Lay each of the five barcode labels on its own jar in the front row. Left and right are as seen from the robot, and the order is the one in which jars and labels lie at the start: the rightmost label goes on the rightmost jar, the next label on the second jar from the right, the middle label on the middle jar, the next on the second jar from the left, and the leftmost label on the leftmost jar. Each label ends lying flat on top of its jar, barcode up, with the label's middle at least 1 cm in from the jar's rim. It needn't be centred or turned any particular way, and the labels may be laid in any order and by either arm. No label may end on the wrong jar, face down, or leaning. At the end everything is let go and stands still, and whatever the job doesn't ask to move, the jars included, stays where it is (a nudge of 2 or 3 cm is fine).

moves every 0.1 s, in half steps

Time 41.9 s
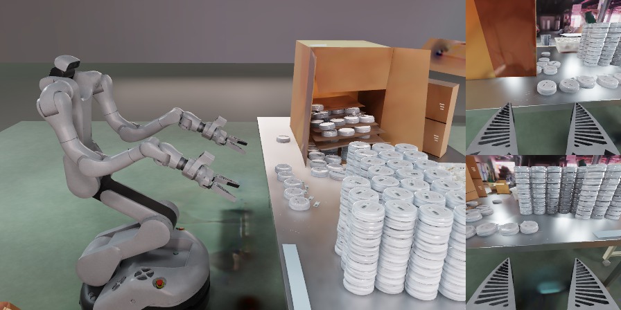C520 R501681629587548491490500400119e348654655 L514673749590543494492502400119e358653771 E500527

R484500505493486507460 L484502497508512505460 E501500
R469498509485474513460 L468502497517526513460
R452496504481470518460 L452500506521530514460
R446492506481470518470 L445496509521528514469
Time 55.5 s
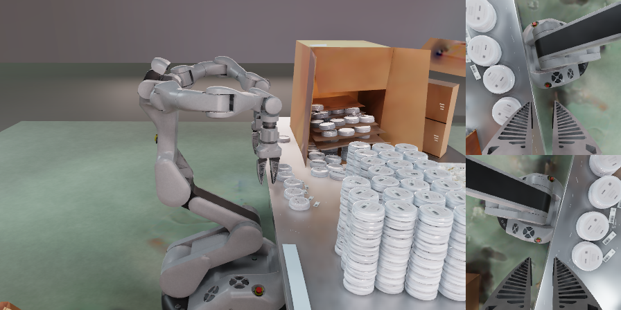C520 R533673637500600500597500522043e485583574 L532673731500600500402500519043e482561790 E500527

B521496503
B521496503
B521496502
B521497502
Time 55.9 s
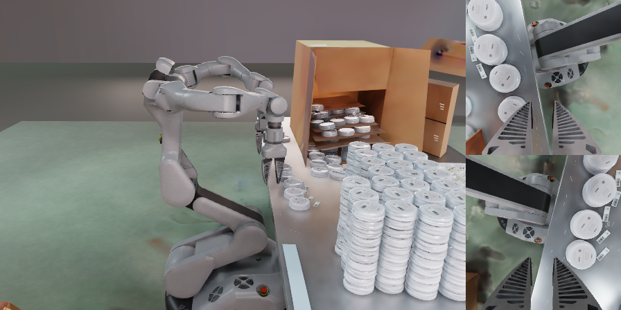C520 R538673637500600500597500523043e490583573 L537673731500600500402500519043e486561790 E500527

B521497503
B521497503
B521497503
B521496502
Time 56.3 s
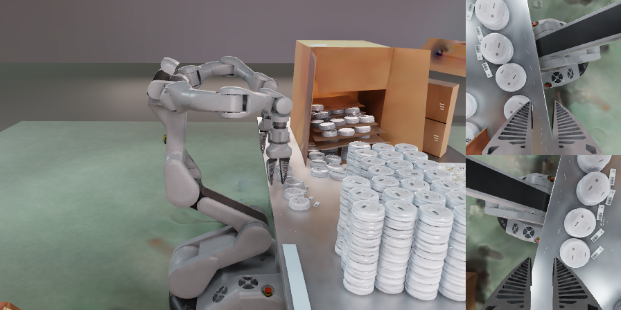C520 R543673637500600500597500523043e495583573 L541673731500600500402500518043e491561789 E500527

B521496502
B521496502
B522496503
B522497503
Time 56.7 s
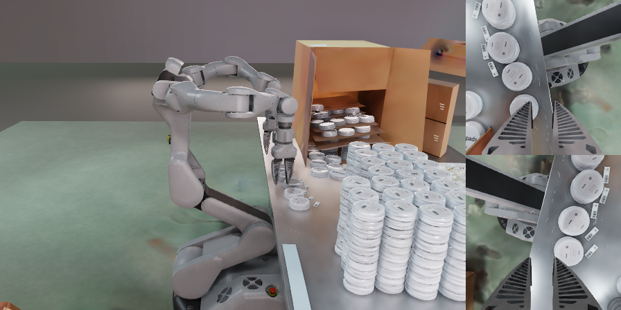C520 R548673636500600500597500524043e501583572 L546673730500600500402500518043e495561789 E500527

B522497503
B521497503
B521497502
B521497502
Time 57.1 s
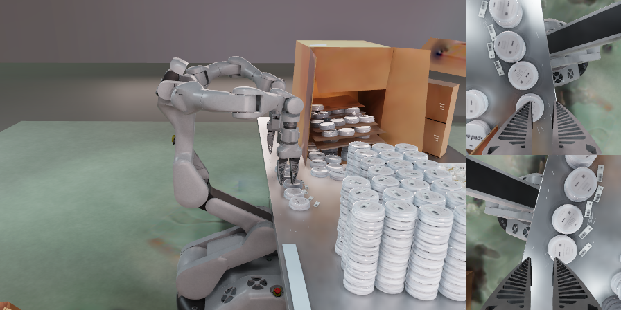C520 R554673636500600500597500524043e507583572 L552673730500600500401500517043e500561788 E500527

B521497502
B521497503
B521497503
B521497503
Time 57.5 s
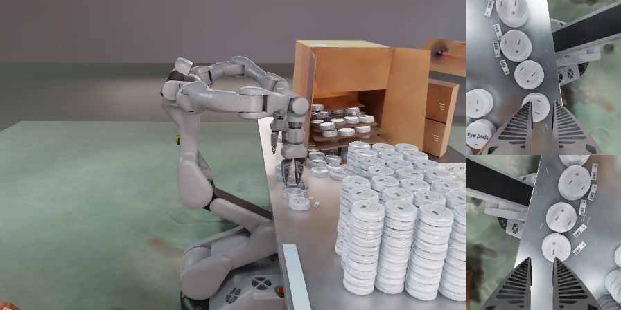C520 R560673636500600500597500525043e513583571 L556673730500600500401500517043e505561788 E500527

B521497502
B522497502
B522497503
B522497503
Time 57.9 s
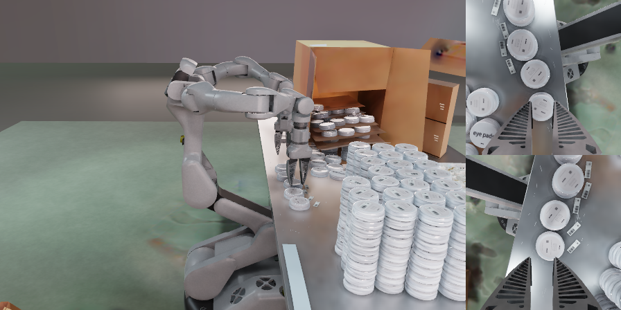C520 R565673636500600500597500525043e518583571 L561673730500600500401500516043e509561787 E500527

B521497503
B516497502
B511498501
B507499501
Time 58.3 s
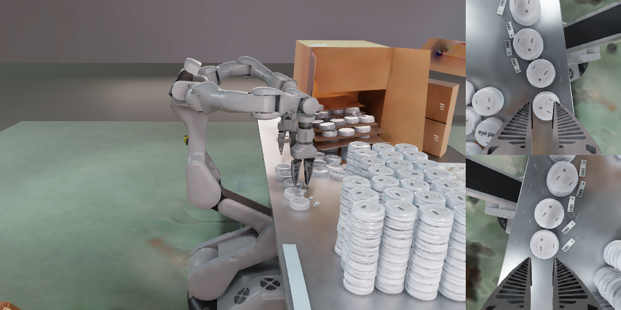C520 R569673636500600500597500525043e522583571 L565673729500600500401500516043e513561787 E500527

hold
hold
hold
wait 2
R506502506500490500500 L504502492500516500500
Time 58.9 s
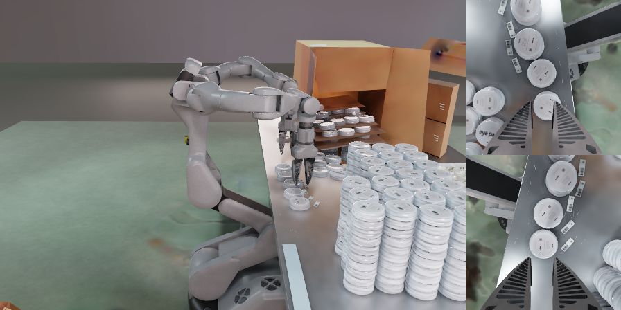C520 R569673636500600500597500526043e523583570 L565673729500600500401500516043e514561787 E500527

R509506512500480500500 L511506486500532500500
R513510517500476500500 L517508479500538498500
R515512521500474500500e513474515 L519510473500538498500e517476473
R515514521500474500500e515468517 L517514473500538500500e522470465
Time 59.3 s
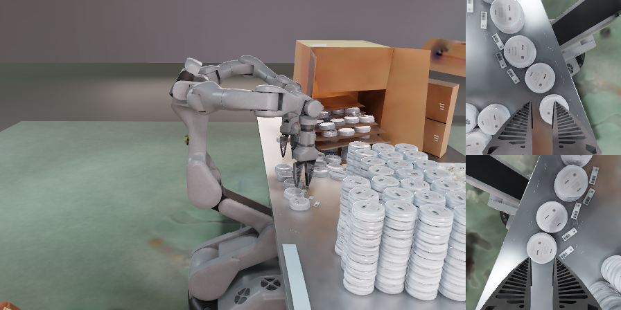C520 R571677639499600500591501542043e525581573 L568676725499600500409499543043e516559784 E500527

R529500527500474496500 L528502467500538498500
R523508527500476498500 L524508467500538498500
R519516525500476500500 L521514471500538500500
R515522523500474500500e519478525 L517520473500538502500e526484459
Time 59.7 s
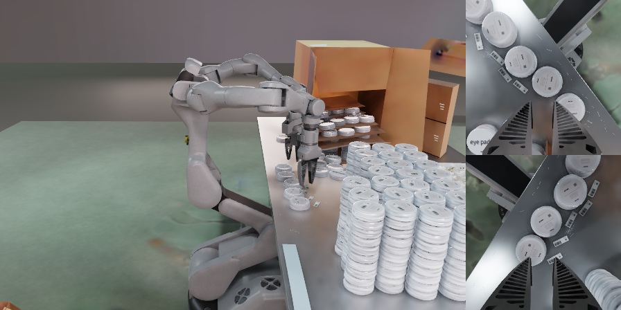C520 R576679644500600501582500557043e528578577 L572679719500600500424500565043e521557778 E500527

R513524521498474500500e519472527 L517522473502538500500e526478453
R525508529500474498500 L526510467500538498500
R521516527500474500500 L523516469500540498500
R517526523500474500500 L519524471500540500500e526496453
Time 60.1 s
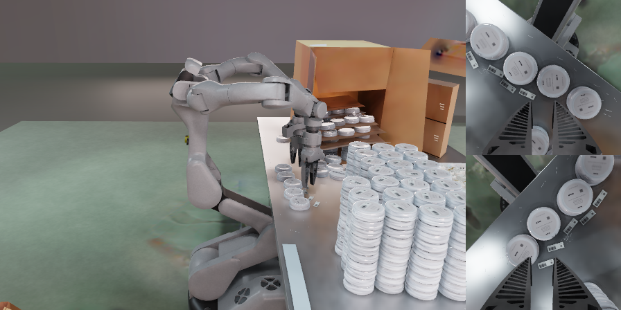C520 R580682649500600501570499571043e532576582 L576682713500600500445500583043e526556769 E500527

R513528525500476500500e519490531 L517526469500538500500e526494447
R513528523500478500500e518484533 L519518471500534498500
R517514523500480500500 L515518477500530500500
R513512519500484500500 L509520480500524502500
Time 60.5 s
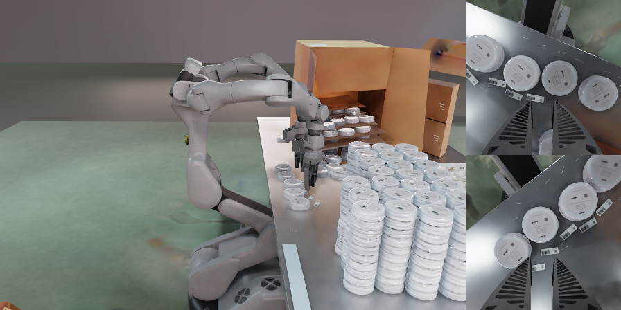C520 R583686653500600501559499581043e535575587 L580686708500600499465501594043e530556761 E500527

R506512508500490500500 L507512488500514500500e509492468
R502512508500492500500e507488514 L504510492500512500500e507488470
R506512508500492500500e507484516 L511502488500512498500
R507504512500492500500 L507506488500512500500
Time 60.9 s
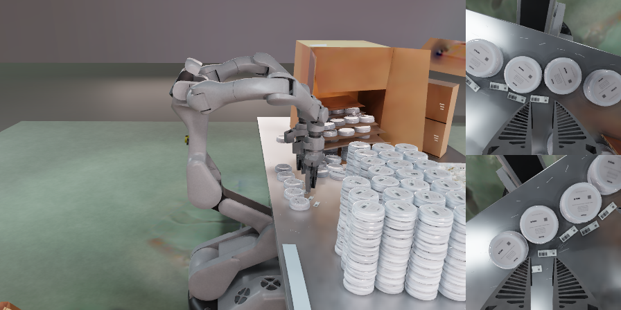C520 R584688655500600500554500584043e536574590 L581688706500600499473501596043e532556756 E500527

R506504508500492500500 L506510492502512500500
R504508506500492500500 L506510490500512500500
R504512506500492500500 L504510490500512500500
R502512504500494500500e505492512 L502508494500508500500e505496480
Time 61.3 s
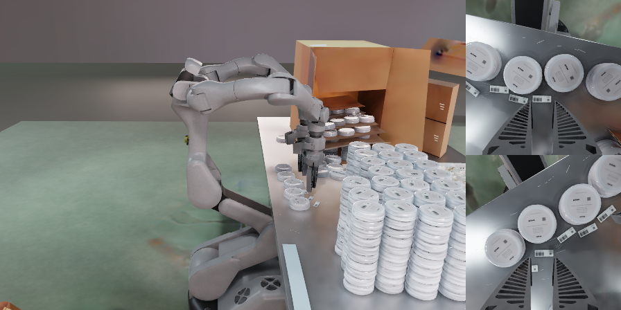C520 R585690656500600501550499587043e537574592 L582690704500600500481500598043e533557754 E500527

R500508502e504490510 L502504496e503492484
R502498504 L504498496
hold
hold
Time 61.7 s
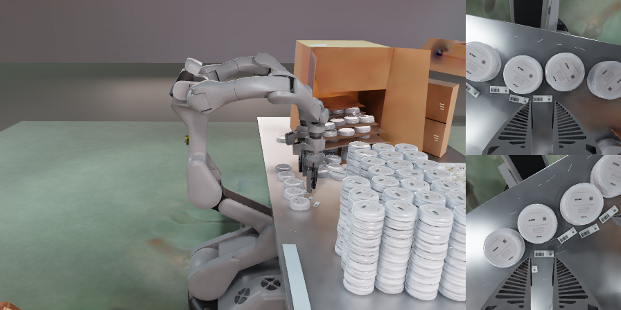C520 R585690656500600500549499587043e537573592 L582690704500600500482500598043e533556752 E500527

hold
R502516502 L498518500
R502528502 L500532500
R498534498 L502534504
R500530494 L502530504
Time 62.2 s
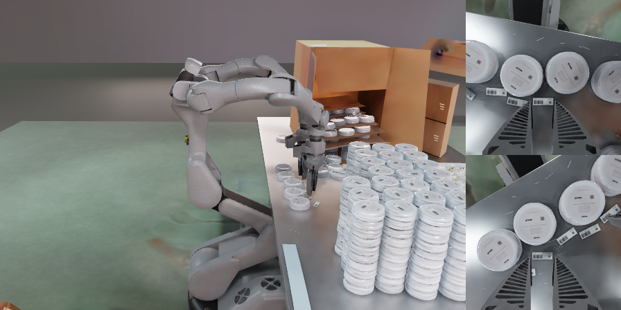C520 R585694657500600501550499587043e538575593 L582695704500600499482501598043e534559751 E500527

R500524496498498500500 L502524504
R500520496 L502520502
R500520496 L504518502
R500518494 L502516504
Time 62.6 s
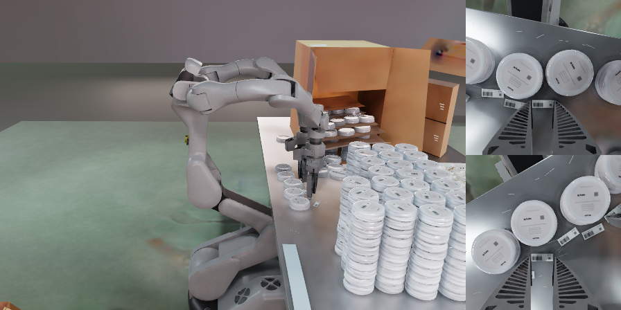C520 R586697657500600501549499587043e538577594 L582698704500600499482501598043e535561750 E500527

R500514494 L502512504
R500510496 L502508502
R500510496 L504508502
R500512496 L504510502
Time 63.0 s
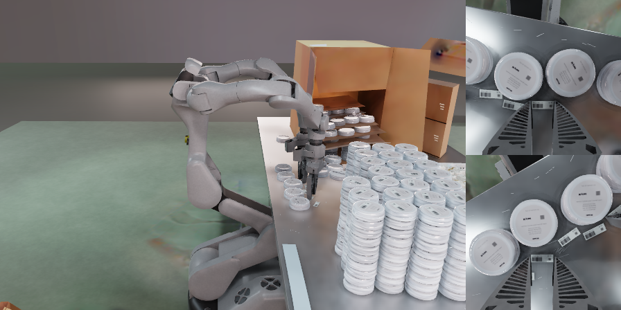C520 R586698657500600501549499587043e539577594 L582699704500600499482501598043e535562750 E500527

R500516494e504498506 L502512504
R500512494 L502508504
L502504502
L504502502
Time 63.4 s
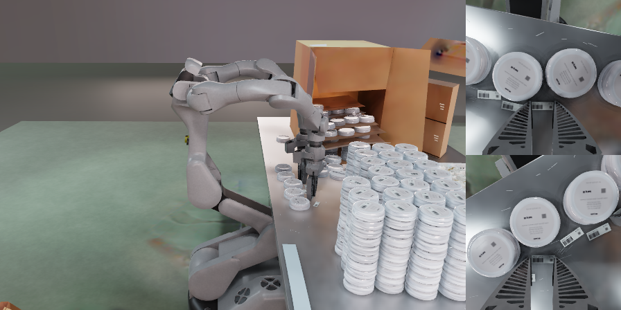C520 R586699657500600501549499587043e539577595 L582700704500600499482501598043e535563750 E500527

L504502502
L502502502
hold
hold
R500502500 L502504502
R500504500 L500504502
hold
hold
hold
hold
hold
hold
hold
hold
hold
R500504500
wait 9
R502502500
hold
hold
hold
hold
hold
hold
hold
hold
R500502500
R500504500
hold
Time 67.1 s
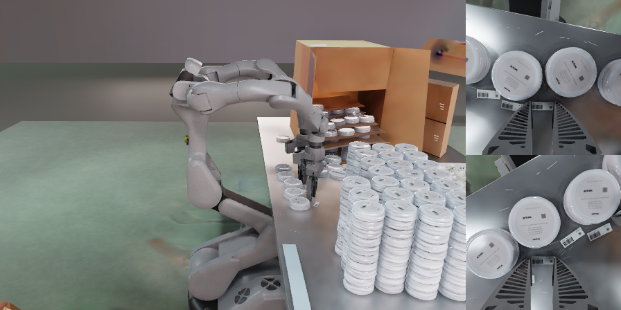C520 R586701657500600501549499587043e539578595 L582700704500600499482501598043e535563750 E500527

hold
hold
hold
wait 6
R500502500500498500474 L500502500502500500474
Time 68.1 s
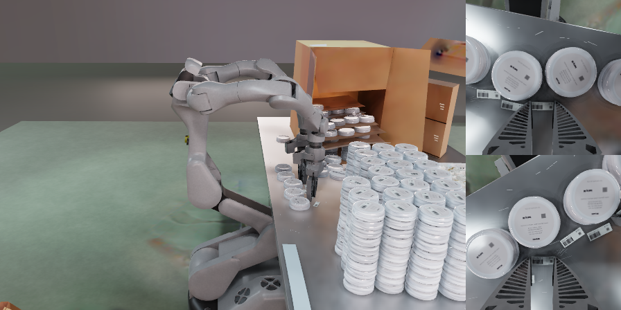C520 R586701657501600501549499587037e539578595 L582700704500600500482500598036e535563750 E500527

R500502500500498500474 L500502500502500500474
R496502498500500502488 L500504500500500500488
R496500500 L500502502
R496500500
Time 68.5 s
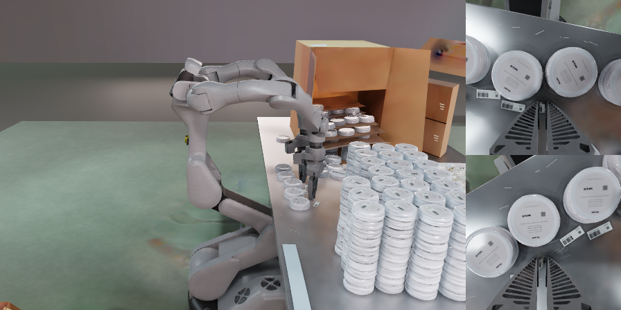C520 R586701657501600501549499587016e539578595 L582701704500600500482501598015e535563750 E500527

R496500500
R496500500
R496498500 L500498502
R498496502 L500496502
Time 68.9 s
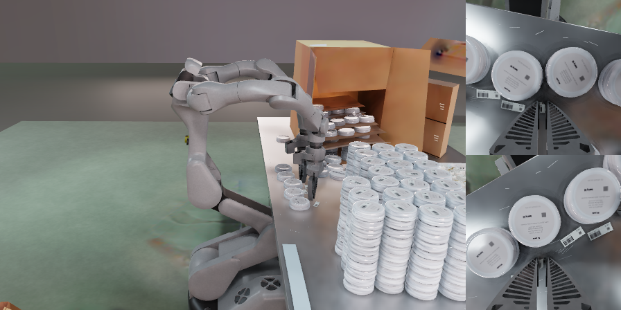C520 R586701657500600500549500587016e539578595 L582701704500600499482501598015e535563750 E500527

R498494502 L500494502
R500492502 L500492502
R502488502 L500490500
R504486502 L500490500
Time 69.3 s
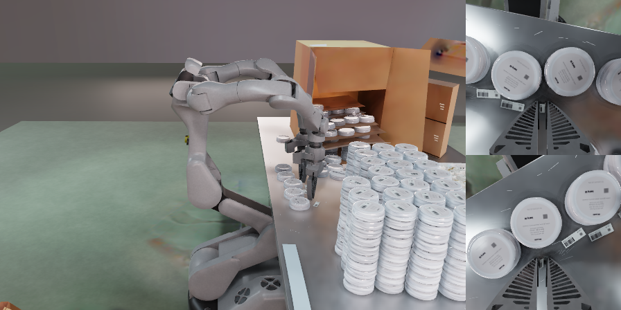C520 R585700656499600500549500587016e539578595 L582700704501600500482500598015e535562750 E500527

R504472502 L500476498
R504460502 L498464498
R508426504 L500428496
R508396506 L500400496
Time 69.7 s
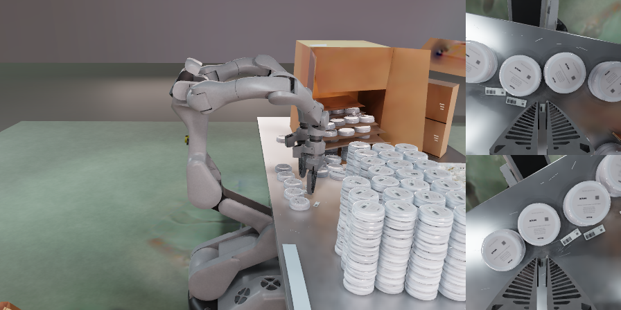C520 R584693656499600500549501587016e538574594 L582693704500600500482500598015e534558751 E500527

R512426507 L504430498
R512470505 L504474500
R504492502 L498496498
R504492502 L498498498
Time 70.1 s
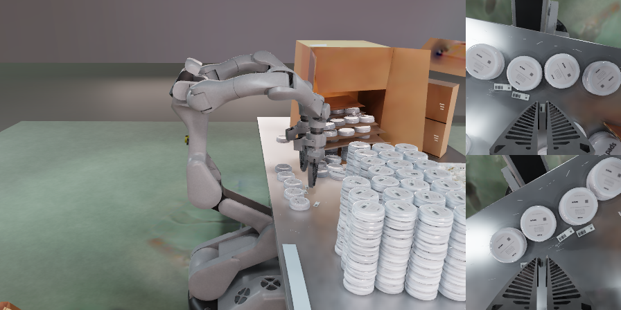C520 R585685656499600500549500587016e537569593 L583684704501600500482500598015e532553753 E500527

R504492502 L498496498
R502496502
R502498502
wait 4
R492500504 L491500518500504500500
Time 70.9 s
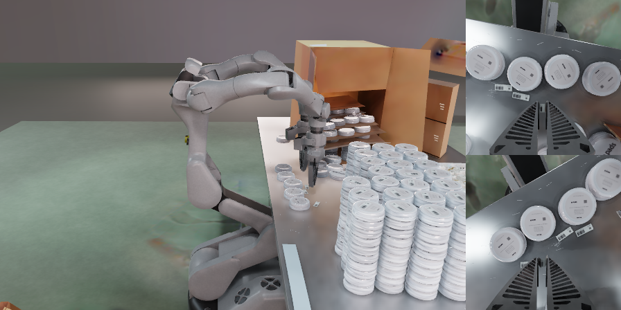C520 R585684657500600500548500588016e537569593 L582684704500600500482500598015e531553754 E500527

R484500507 L480500535
R476500509500498500500 L473502555500506500500
R471500511 L471500563
R474502509 L473500555500504500500
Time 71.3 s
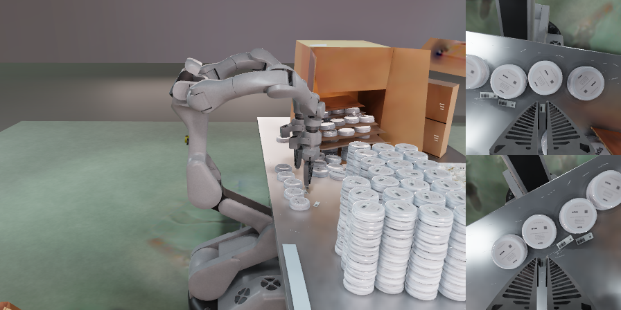C520 R580684659499600501547500588016e536567592 L577684713500600500485500599015e528551761 E500527

R474502507e496478502 L475498553
R470502507e496476502 L471500561500504500500
R472500509 L467498565
R484502503 L482498537
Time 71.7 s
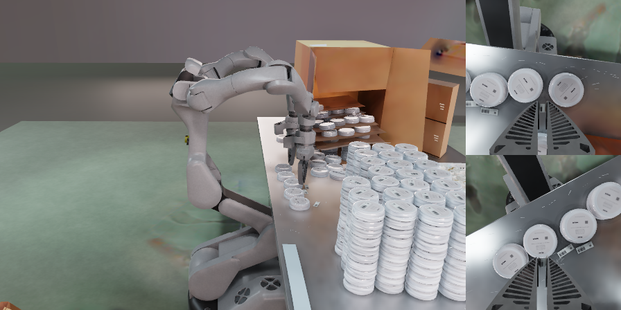C520 R574683661500600501547499588016e536564592 L570684725499600500488499599015e522549770 E500527

R482508503 L482502537498504498500
R474512505 L473508555500506498500
R472512505500500500500 L471508553
R476522503 L478516543498504500500
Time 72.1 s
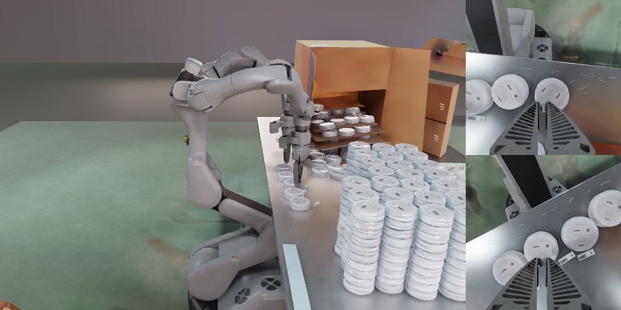C520 R569685663500600501547499589016e536563593 L565686735500600500491500600015e517550779 E500527

R480530501498500500500 L482524537
R486528499 L485520525500504500500
R492530498 L492524510
R498536494 L496530502
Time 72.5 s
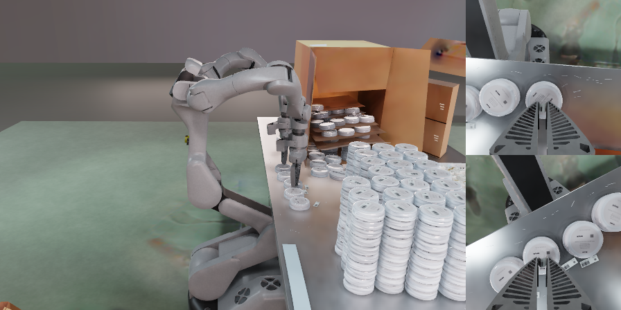C520 R567689664499600501546499589016e537564594 L563690739500600500493500600015e515552782 E500527

R500528494 L498524502
R502516494500500498538 L500512504500500500539
R502508494500500498538 L502506504500500500539
R500508492498500500521 L502506504500500500521
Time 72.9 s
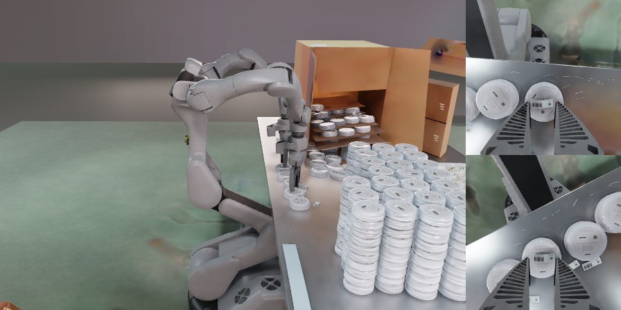C520 R567691664500600501546499589050e537566594 L563691739500600500493500600051e515553782 E500527

R504506494 L500504502
R502506494 L500504502
R500506494
R500504496
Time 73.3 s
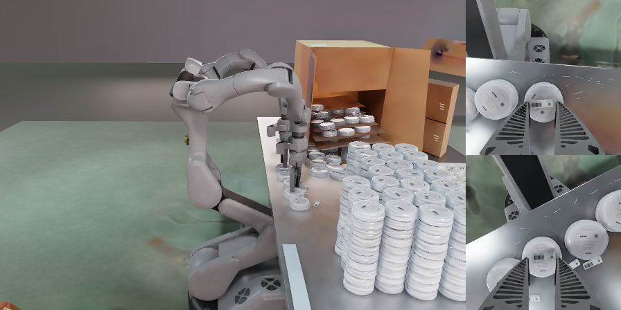C520 R567692663500600501546499589053e537566594 L563692740500600500493500600053e515553782 E500527

R500492498 L500492500
R500482498 L500480500
R502470500 L500472500
R500464504 L500468498
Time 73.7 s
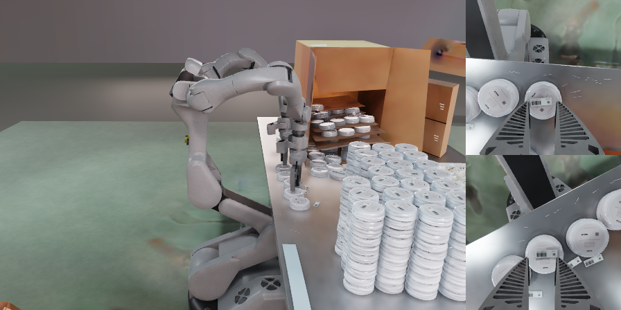C520 R567689662500600499546500589053e536564593 L563688740500600500493500600053e514552782 E500527

R500476508 L500480498
R498488508 L500490498
R498492508 L498496498
R498494508
R498494508
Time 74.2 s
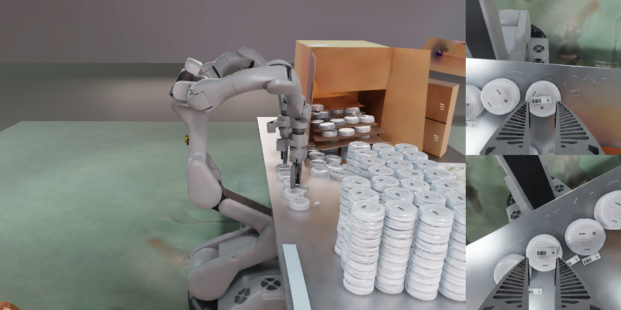C520 R568687662500600500546500589053e536563593 L563687740500600500493500600053e514551782 E500527

R498494508
R500496506
R500498502
hold
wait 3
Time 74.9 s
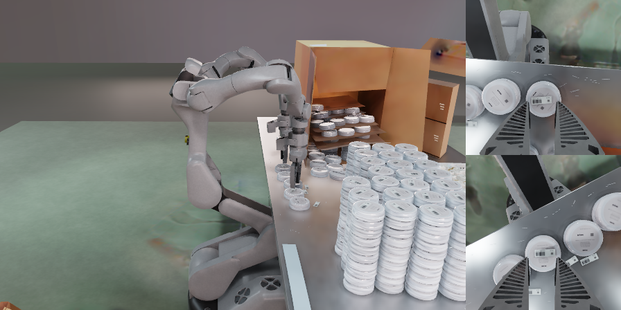C520 R567687663500600500546500589053e536563593 L563687740500600500493500600053e514551782 E500527

R510496492500500500492 L511498476500502500491
R519494483500500500492 L520496453500504500491
R529496473500500498495 L529498441500504500495
R534498468 L531500437
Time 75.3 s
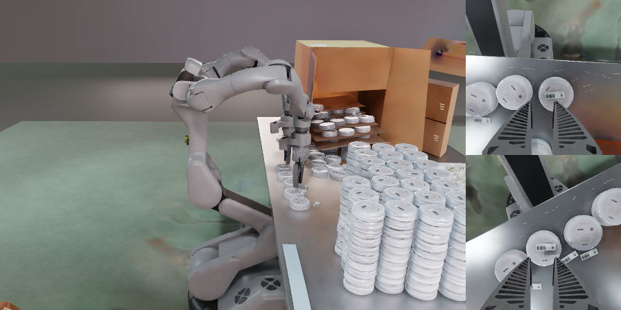C520 R571685660500600501546499589044e535563591 L567685730500600499495501600044e519550776 E500527

R529498471 L527500445502502500500
R529500469 L525504445502504500500
R530504467 L529506437
R527506471498498500500 L525506443502504500500
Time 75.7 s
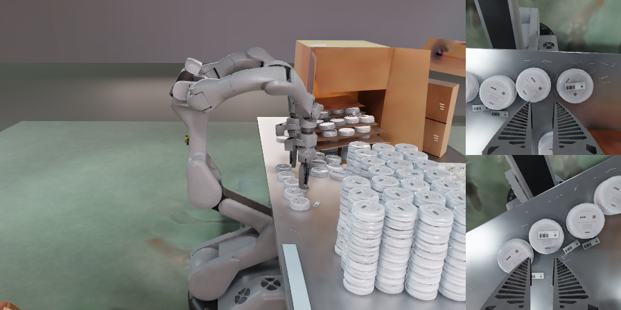C520 R576684656500600501546499589044e534564589 L572685718500600499497501600044e526550765 E500527

R525510471 L525510445
R526516467 L527512437500504500500e530522451
R523516469 L525514443e526524455
R523518469 L521520445500504500500
